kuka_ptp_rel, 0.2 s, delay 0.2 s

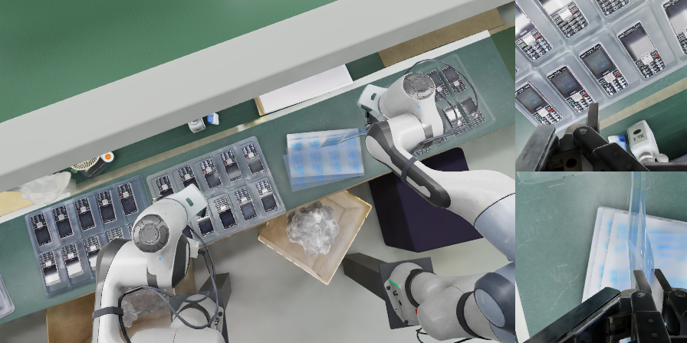R joints 17 6 -5 -119 0 125 -86, 552 -276 214, 0 -1 -100, -99 -13 1, 9. L joints -8 -39 -1 -153 1 128 8, 389 327 305, 22 -1 -98, 30 95 6, 73. Camera 319 131 1272, 13 -2 -99, -14 -99 0

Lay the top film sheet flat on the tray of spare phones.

R: PTP_REL {A1 -1.55, A2 -0.29, A3 -1.17, A4 -0.46, A5 0.11, A6 0.17, A7 -3.41}
R: GRIP(0.0)
L: PTP_REL {A1 -1.49, A2 4.81, A3 -1.45, A4 2.82, A5 -0.61, A6 -0.63, A7 0.52}
L: GRIP(72.7)
